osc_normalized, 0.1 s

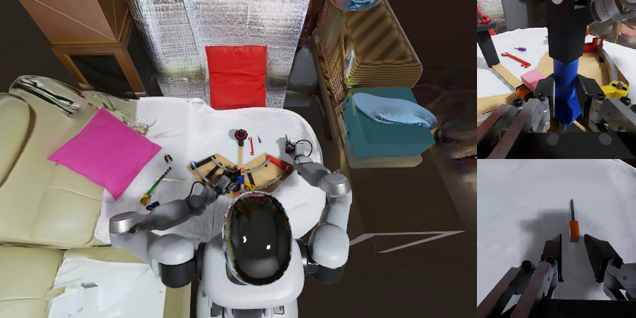R 748 -298 40, 80 7 -59, 7 -100 -1, 27. L 478 29 141, 62 -73 -28, -76 -65 3, 24. Camera -80 34 1396, 47 -1 -88, -2 -100 -1

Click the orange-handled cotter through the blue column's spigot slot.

[0.019, 0.006, -0.019, 0.000, 0.000, 0.000, 0.46, 0.000, 0.000, 0.000, 0.000, 0.000, 0.000, 1.00]
